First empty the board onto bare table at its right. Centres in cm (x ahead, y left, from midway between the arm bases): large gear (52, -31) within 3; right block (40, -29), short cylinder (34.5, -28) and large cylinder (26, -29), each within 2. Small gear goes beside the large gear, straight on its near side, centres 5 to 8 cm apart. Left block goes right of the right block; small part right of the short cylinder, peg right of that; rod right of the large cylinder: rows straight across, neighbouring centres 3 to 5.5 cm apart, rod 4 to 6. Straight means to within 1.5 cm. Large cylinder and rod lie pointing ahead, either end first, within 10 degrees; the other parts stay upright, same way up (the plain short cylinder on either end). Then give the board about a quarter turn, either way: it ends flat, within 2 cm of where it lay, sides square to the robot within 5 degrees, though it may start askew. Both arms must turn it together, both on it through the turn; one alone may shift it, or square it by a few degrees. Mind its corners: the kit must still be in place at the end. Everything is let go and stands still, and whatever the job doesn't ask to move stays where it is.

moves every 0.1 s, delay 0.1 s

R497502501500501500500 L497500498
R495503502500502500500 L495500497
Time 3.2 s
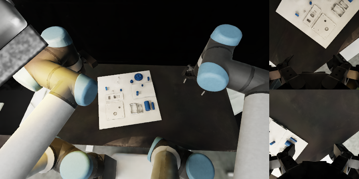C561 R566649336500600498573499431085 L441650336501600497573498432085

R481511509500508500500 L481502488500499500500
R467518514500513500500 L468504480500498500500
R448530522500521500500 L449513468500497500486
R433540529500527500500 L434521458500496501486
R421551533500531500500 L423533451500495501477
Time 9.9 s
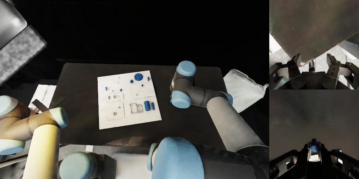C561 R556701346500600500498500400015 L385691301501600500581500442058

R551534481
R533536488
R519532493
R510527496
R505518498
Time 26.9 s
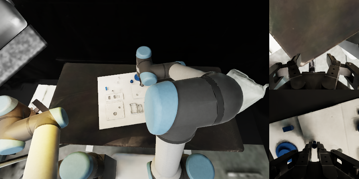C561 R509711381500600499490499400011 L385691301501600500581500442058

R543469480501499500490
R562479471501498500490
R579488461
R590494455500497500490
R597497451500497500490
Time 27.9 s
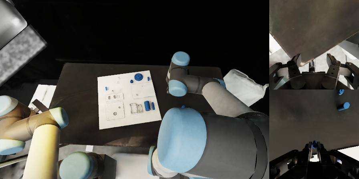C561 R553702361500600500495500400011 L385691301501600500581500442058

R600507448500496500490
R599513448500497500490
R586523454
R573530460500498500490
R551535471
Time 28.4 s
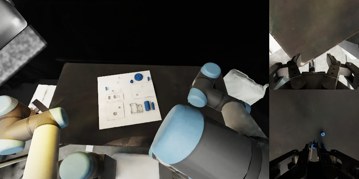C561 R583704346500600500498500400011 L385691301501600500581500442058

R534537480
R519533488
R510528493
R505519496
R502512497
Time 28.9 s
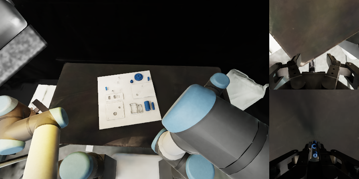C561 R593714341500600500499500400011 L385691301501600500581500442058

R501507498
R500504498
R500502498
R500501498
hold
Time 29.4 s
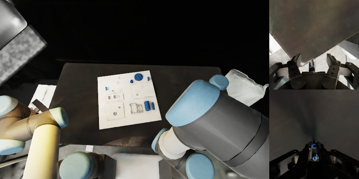C561 R593716341500600500499500400011 L385691301501600500581500442058

hold
hold
hold
hold
R500499500500500500514
R500500500500500500512
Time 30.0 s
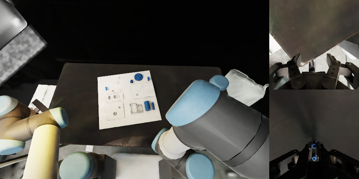C561 R593717340500600500499500400011 L385691301501600500581500442058

R500499500500500500512
R500499500500500500512
R500493500500500500509
R501487500
R497477501
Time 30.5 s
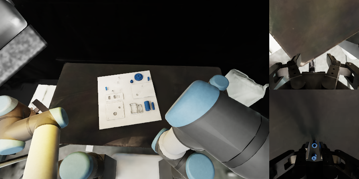C561 R593716340500600500499500400023 L385691301501600500581500442058

R494468501
R476469503500498500509
R460472504500497500509
R437481505500496500530
R419488506501495500530
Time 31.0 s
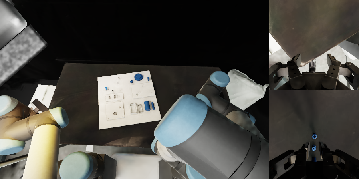C561 R589708340499600499500499400026 L385691301501600500581500442058

R406493506501495500540
R398497506500495500540
R393499505500495500538
R391500505500494500527
R390500505500494500518
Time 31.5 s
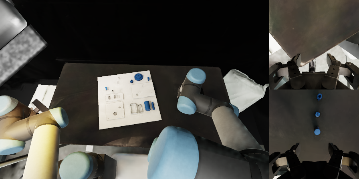C561 R561706342500600500505500400067 L385691301501600500581500442058

R390500505500494500509
R395502505500494500500
R400504505500495500500
R419508504501496500500
R436512504501497500500
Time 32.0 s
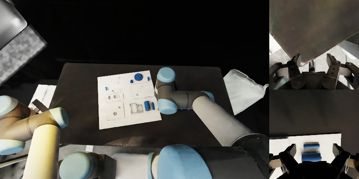C561 R530706343500600499511499401080 L385691301501600500581500442058

R457512503
R474512502
R485509502
R492506502
R495503502
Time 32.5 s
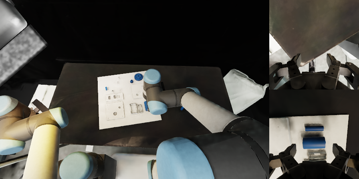C561 R518710344500600500513500401080 L385691301501600500581500442058

R497502501
R498501501
R498500501
hold
hold
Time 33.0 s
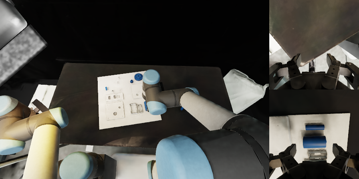C561 R517710344500600500513500401080 L385691301501600500581500442058

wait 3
R501505500500499500500
R501510499500498500500
R501517499500497500500
R501524498499496500500
R501526498499497500500
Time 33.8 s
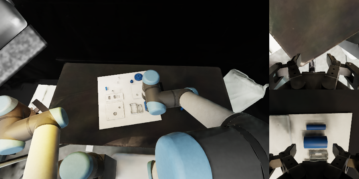C561 R517712344500600501515501401080 L385691301501600500581500442058

R501527498
R501523498
R501519497
R501513497500499500485
R501507497500500500485
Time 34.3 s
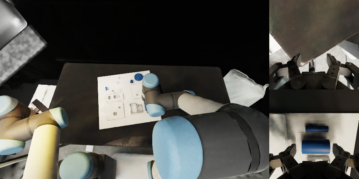C561 R517719344500600500517500401080 L385691301501600500581500442058

R501503497500500500476
R501501498499500500476
R501500498499500500460
R501500498499500500460
R501500498500500500460
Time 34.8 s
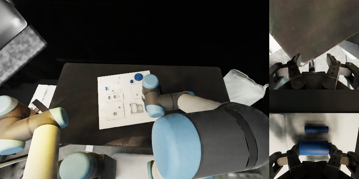C561 R517720344500600500517500401058 L385691301501600500581500442058

R501500498500500500460
R501500499500500500460
R501500499500500500460
hold
R501494499
R500487499
R504475498
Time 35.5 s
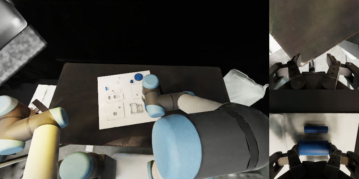C561 R517719344500600500517500401057 L385691301501600500581500442058

R507464497
R525460490500502500490
R542460484500504500490
R565470474500506500490
R583480465500507500490
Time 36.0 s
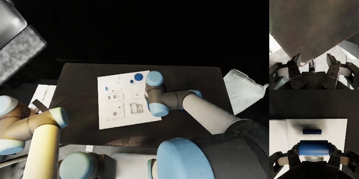C561 R522710341500600500516500401057 L385691301501600500581500442058

R596490458500509500490
R603497454500509500490
R605507452500510500490
R605514452500510500490
R591525457499508500490
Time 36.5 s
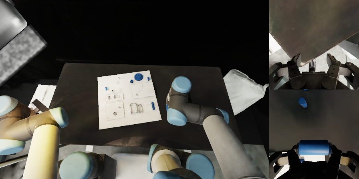C561 R551706330500600500507500400057 L385691301501600500581500442058

R578532463499507500490
R555536473499505500490
R536538482500503500490
R521533490
R511528494
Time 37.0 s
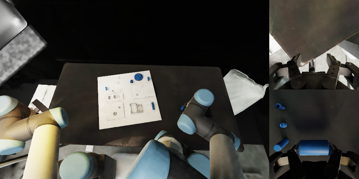C561 R573715320500600500500500400058 L385691301501600500581500442058

R505519497
R502512499
R500506500
R500503500
hold
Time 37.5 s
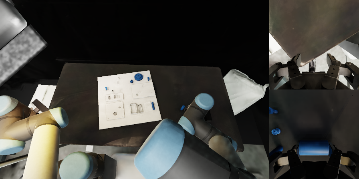C561 R574721319500600500500500400058 L385691301501600500581500442058

hold
hold
R500501500500500500514
R500501500500500500514
R500500500500500500514
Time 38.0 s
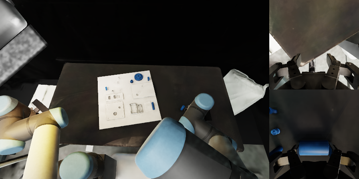C561 R574721319500600500500500400058 L385691301501600500581500442058

R500499500500500500514
R500492500500500500514
R500485500
R500472501
R500461501
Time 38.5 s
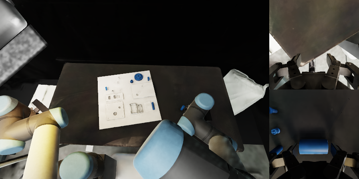C561 R574720319500600500500500400072 L385691301501600500581500442058

R489456507
R479455513500498500500
R455465525500496500500
R434475536500493500500
R414485547500491500500
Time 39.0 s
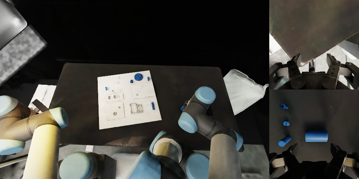C561 R569709322500600500501500400072 L385691301501600500581500442058

R400493554500490500500
R395502556500489500500
R394510556501489500500
R410517547501491500500
R426522538501493500500
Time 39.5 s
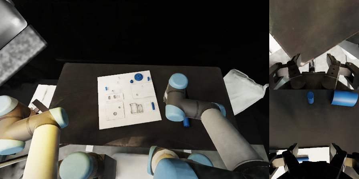C561 R542707337500600499511499401072 L385691301501600500581500442058

R449521526500495500500
R468519516500497500500
R482513509
R491508505
R495503503
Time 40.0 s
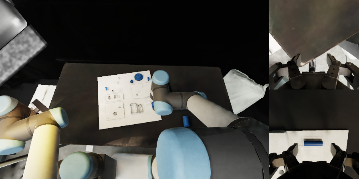C561 R527713344500600499516499401072 L385691301501600500581500442058

R497501503
R498499502
R498499502
R498499502
R499499502
hold
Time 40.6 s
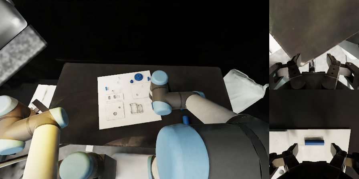C561 R526714345500600499517499401072 L385691301501600500581500442058

hold
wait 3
R500504499
R501507498500501500500
R501512498
R501516497500502500500
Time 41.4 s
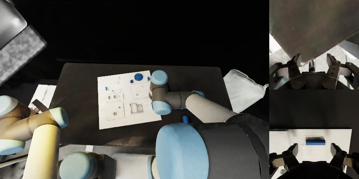C561 R526714345500600500516500401072 L385691301501600500581500442058

R501518497
R501518498
R501516498
R501513498
R501508498500501500460
